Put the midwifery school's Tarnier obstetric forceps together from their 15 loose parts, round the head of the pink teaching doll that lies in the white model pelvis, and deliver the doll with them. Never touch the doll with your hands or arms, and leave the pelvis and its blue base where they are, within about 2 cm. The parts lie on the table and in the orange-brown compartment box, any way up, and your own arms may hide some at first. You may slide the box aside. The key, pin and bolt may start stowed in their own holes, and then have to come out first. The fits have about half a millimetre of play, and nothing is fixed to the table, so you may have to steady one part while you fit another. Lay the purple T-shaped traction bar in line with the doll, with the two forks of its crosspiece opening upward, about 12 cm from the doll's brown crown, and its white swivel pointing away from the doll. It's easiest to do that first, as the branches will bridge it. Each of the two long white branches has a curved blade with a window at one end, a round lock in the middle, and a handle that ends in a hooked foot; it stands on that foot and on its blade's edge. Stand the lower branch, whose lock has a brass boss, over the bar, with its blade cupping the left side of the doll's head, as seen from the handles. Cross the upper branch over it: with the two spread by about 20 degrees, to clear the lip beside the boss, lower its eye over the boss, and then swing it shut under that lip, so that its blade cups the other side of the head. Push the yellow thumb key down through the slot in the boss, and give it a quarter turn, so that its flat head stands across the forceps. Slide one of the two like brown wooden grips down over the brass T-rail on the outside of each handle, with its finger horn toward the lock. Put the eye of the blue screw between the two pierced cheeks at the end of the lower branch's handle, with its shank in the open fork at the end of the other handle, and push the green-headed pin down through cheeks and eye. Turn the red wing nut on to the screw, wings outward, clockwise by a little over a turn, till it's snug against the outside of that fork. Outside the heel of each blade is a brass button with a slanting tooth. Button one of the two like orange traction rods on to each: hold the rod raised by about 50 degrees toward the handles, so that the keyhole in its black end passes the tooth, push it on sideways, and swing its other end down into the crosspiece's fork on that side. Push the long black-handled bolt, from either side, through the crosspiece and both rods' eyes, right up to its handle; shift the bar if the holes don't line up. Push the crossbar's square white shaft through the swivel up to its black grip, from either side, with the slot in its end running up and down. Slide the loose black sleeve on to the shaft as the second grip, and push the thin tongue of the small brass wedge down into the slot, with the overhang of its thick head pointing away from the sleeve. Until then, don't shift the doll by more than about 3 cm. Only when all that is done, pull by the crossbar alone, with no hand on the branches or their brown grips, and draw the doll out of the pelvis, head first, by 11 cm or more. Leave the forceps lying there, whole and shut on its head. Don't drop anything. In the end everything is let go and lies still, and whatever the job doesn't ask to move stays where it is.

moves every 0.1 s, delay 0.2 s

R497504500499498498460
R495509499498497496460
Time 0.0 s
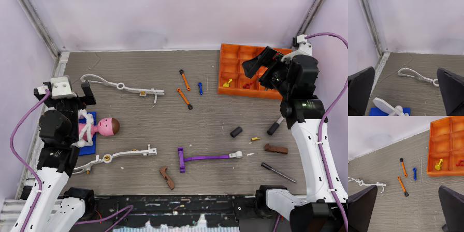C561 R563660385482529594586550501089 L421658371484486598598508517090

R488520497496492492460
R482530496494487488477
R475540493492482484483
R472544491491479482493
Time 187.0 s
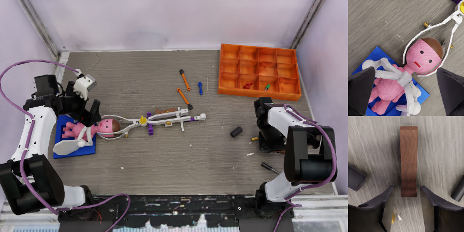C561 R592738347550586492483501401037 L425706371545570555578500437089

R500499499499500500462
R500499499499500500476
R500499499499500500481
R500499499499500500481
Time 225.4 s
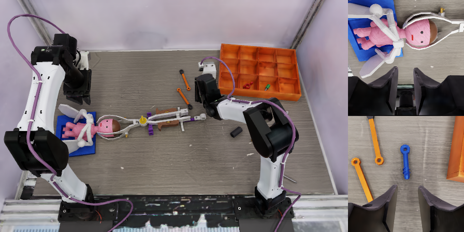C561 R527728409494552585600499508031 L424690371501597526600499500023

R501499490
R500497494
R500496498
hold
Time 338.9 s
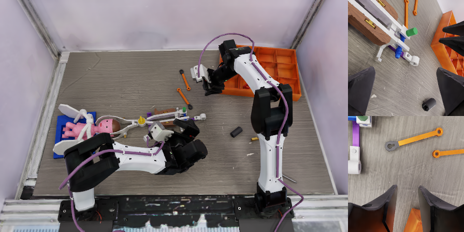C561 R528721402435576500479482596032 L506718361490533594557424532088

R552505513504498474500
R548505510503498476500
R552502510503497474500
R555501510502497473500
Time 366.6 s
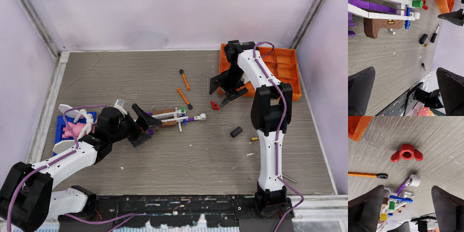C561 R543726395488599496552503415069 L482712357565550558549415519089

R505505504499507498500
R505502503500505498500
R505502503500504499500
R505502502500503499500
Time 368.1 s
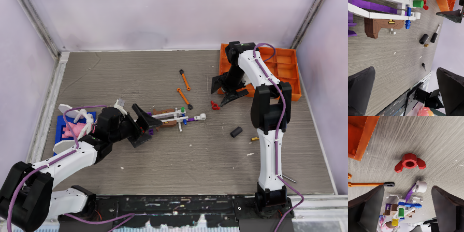C561 R544729397489599496544501410069 L482712357565550558549415519089

R498516500
R497514501
R497513500
R497512499
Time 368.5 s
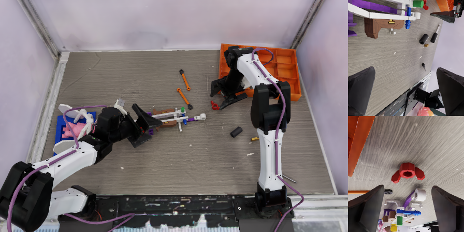C561 R544734396489599496544501410069 L482712357565550558549415519089

R497512498
R497513497
R497513496
R497510496
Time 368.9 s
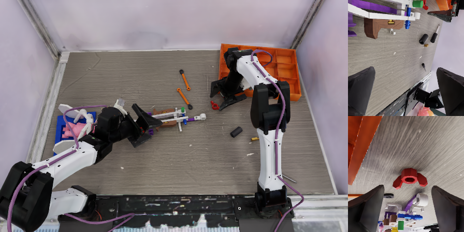C561 R544736397489599497543502410069 L482712357565550558549415519089

R497507497
R497505497
R497504497
R497504496
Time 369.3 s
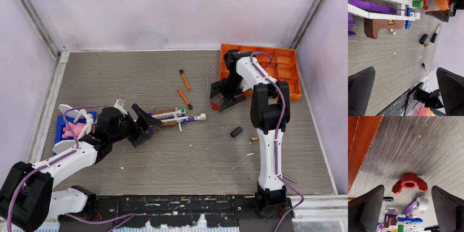C561 R544738397489599497543502410069 L482712357565550558549415519089

R498504496
R499503497
R499502498
hold
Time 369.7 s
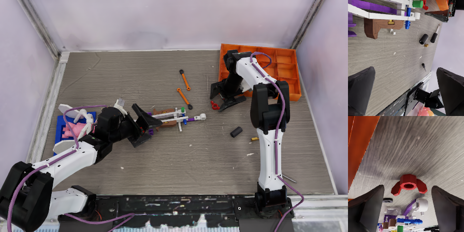C561 R544738396489599496543501410069 L482712357565550558549415519089

R499500500499499500460
R499499500500499500460
R499499500500499500460
R499499500500499500460
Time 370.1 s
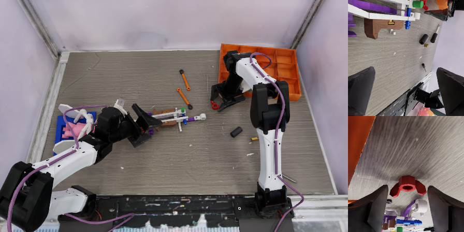C561 R544739396489599495543501410050 L482712357565550558549415519089

R499499500500499500460
R499498500500499500460
hold
hold
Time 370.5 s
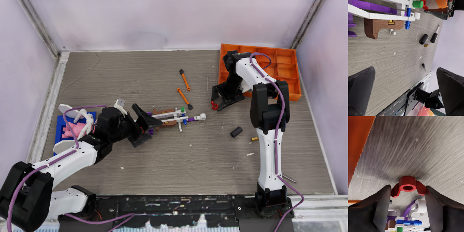C561 R544739396489599495543500410050 L482712357565550558549415519089

hold
hold
hold
R499499500500500500514
R500499501500500500510
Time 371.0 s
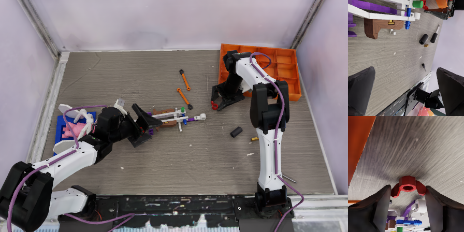C561 R544739396489599495543500410050 L482712357565550558549415519089

R500499501500500500509
hold
hold
hold
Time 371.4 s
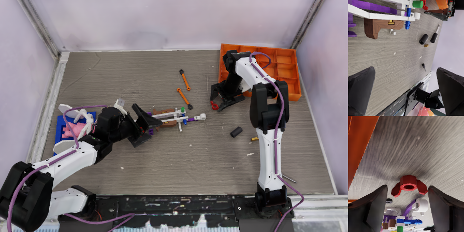C561 R544739396489599495544500410059 L482712357565550558549415519089

hold
hold
R500500499
R499500499
R498500498
R497500498
R497500498
R498500498
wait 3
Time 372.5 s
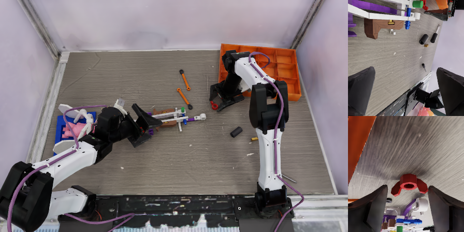C561 R543739396489599495544500410059 L482712357565550558549415519089

hold
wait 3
R499498502
R499497502
R499497502
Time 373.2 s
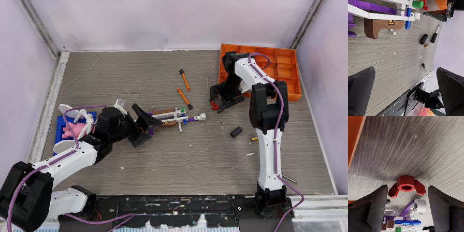C561 R543739395489599494544499410059 L482712357565550558549415519089

R499497502501501500460
R500497502501501500460
R500497501501500500460
R500497501501500500460
R500497501501500500460
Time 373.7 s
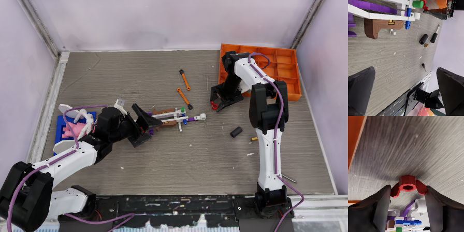C561 R543739395489599494544499410050 L482712357565550558549415519089

R500498501
R500498501
R500498501
R500498501
R500498500
hold
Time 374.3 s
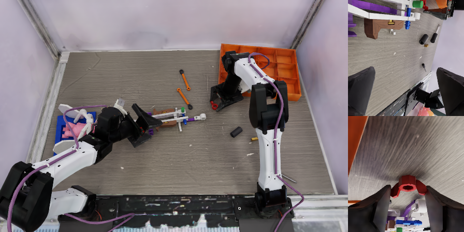C561 R543739396489599494544500410050 L482712357565550558549415519089

hold
hold
hold
hold
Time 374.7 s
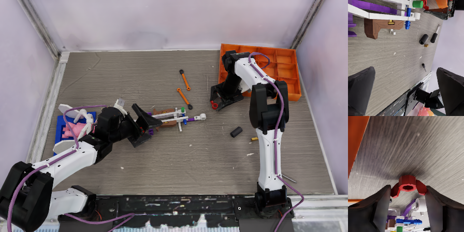C561 R543739396489599495544500410050 L482712357565550558549415519089

R500498500
R500495500
R500486500
R500478500
R499458500
R498441501502499500490
R493448500506493498490
R489463497509487495490
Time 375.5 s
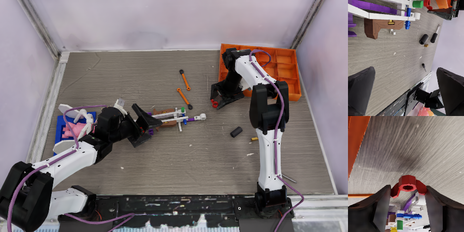C561 R543731397489599496544501410050 L482712357565550558549415519089

R486485493510482493490
R485499496512479491490
R486506500514478491490
R487505508517478491490
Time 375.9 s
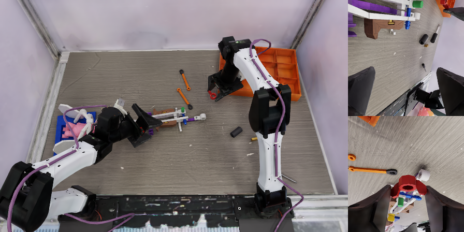C561 R537721395493600505555508417050 L482712357565550558549415519089

R486500513520478491490
R485497515521478492490
R484495514522478491490
R484495515522479491490
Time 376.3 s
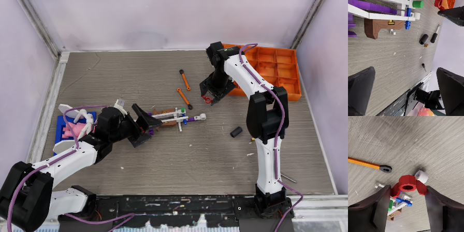C561 R532722394499598517572513432050 L482712357565550558549415519089

R483494515522479491490
R482492515523480491490
R482491515523480490490
R481488514524481490490
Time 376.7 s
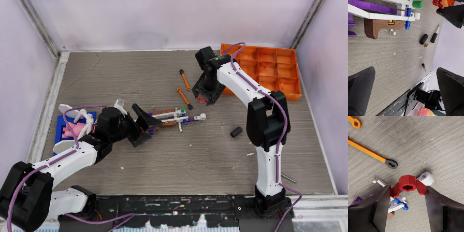C561 R525721393501594534585517450050 L482712357565550558549415519089

R480485514525481490490
R480484512526482491490
R481482511526483491490
R480480511527484491490
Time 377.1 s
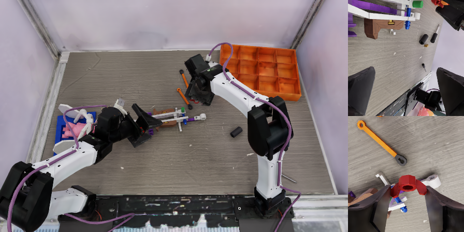C561 R519719391500586550594517471050 L482712357565550558549415519089

R479477510528484491490
R479475508528485491490
R480472504528486491490
R480469502529487492490
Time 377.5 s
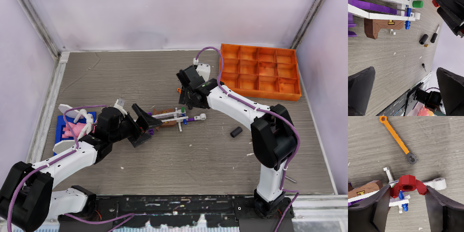C561 R513716388496575566599512492050 L482712357565550558549415519089

R482467499530488492490
R483466496531490493490
R486464492531491493490
R488462488532492494490
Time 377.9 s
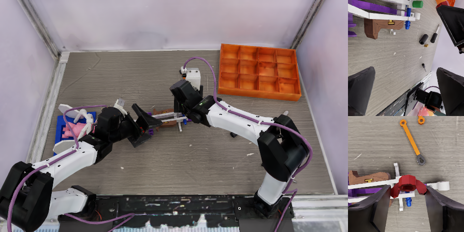C561 R507710382490559580599504510050 L482712357565550558549415519089

R492459483532494495490
R496458480532496496490
R498463488526499498490
R503471485524501499490
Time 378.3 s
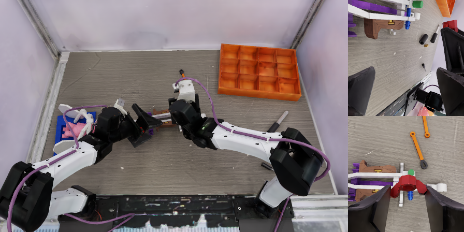C561 R504703372483538591597493522050 L482712357565550558549415519089

R507479481524502499490
R508487483519503499490
R505501491515504499490
R502511503511505500490
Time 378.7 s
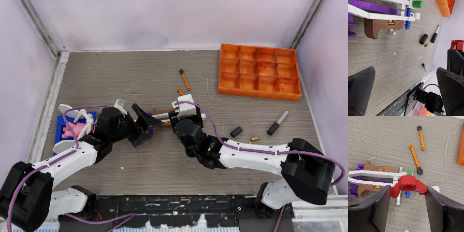C561 R506700364480522595596486523050 L482712357565550558549415519089

R502528504508506498490
R500528503505504497490
R501528501505503497490
R504526501505503499490
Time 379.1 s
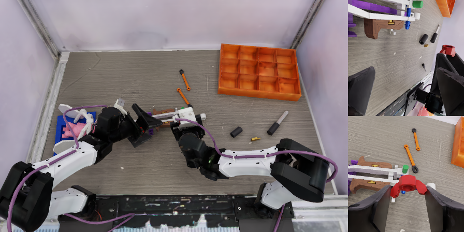C561 R507707362484515597596479519050 L482712357565550558549415519089

R506535499505504498490
R505529499504503498490
R502526501504502500490
R499519503504502503490
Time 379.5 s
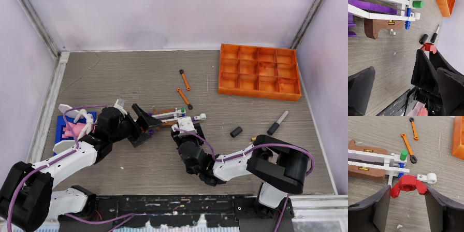C561 R510718360486515598595473517050 L482712357565550558549415519089

R498522503504502503490
R500523502503502501490
R500518502503501502490
R500511503503501502490
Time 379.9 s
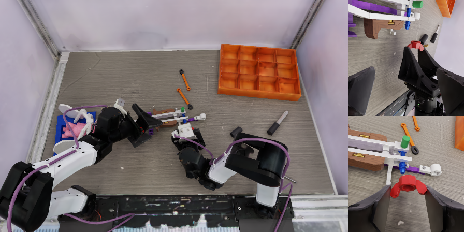C561 R510726360487513598595473516050 L482712357565550558549415519089

R498507506503501502490
R497505508
R497505511
R496505513
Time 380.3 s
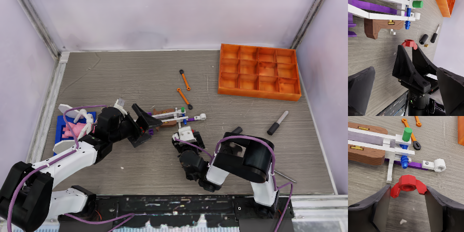C561 R510728361487512598595474516050 L482712357565550558549415519089

R494504514
R493504515
R494504513
R495503510
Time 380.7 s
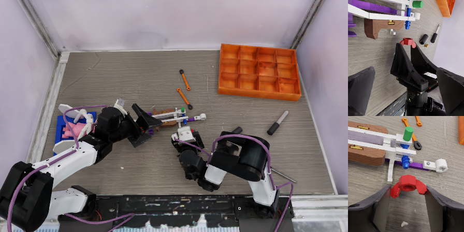C561 R510729362487512599595474515050 L482712357565550558549415519089

R496503508
R496503508
R497503508
R497503508
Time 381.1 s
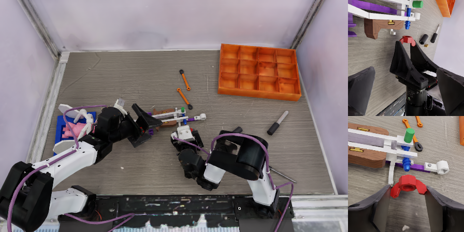C561 R509729363487511599595474515050 L482712357565550558549415519089

R497502506
R497500504
R498498501
hold
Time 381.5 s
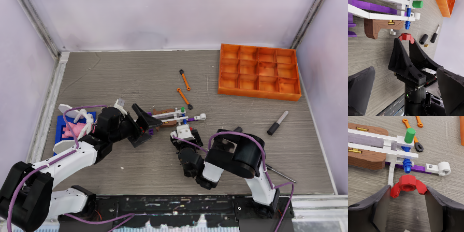C561 R509730364487511599595474515050 L482712357565550558549415519089

hold
hold
hold
hold
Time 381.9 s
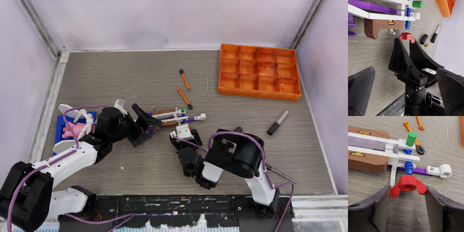C561 R508729365487510599596475515050 L482712357565550558549415519089

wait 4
R501502502
R502502503499499499490
R502503505
R501503505499497498490
R500503503499497498490
R499502501499497498490
R499502499
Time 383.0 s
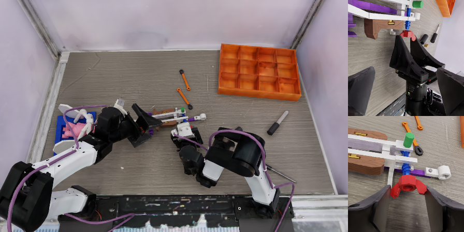C561 R509730366487510599596475515050 L482712357565550558549415519089

R499502498
R500502498
R500502498
R500502498
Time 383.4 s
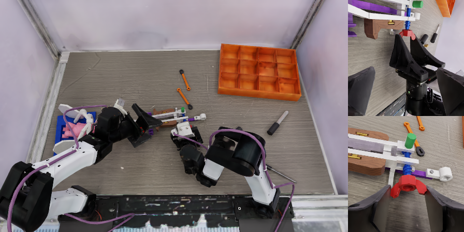C561 R509730367485511598595475517050 L482712357565550558549415519089

R501502498
R501501499
hold
hold
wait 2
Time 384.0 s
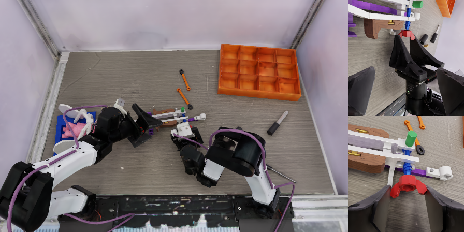C561 R509731366485512598595473518050 L482712357565550558549415519089

hold
R499499501
R499499503
R499499504
R499499505
R499499505
R498499504
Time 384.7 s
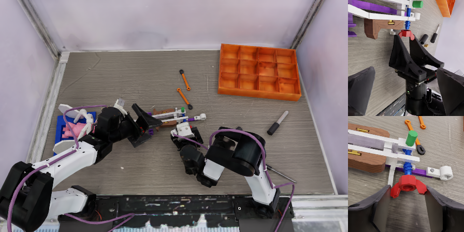C561 R509731366484512598594473518050 L482712357565550558549415519089

R498499504
R498499503
R498499503
R498499503
R498499503
R499500502
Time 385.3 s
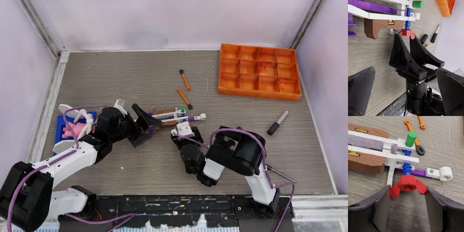C561 R509731367484512598595473518050 L482712357565550558549415519089

hold
hold
hold
hold
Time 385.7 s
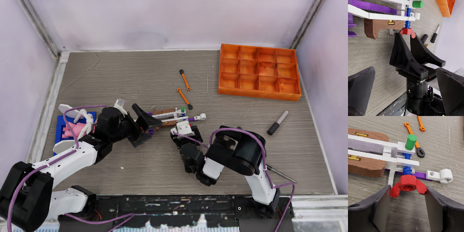C561 R508730368485511598595474518050 L482712357565550558549415519089

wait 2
R499500502
R499499503
R499499503
R499499502
hold
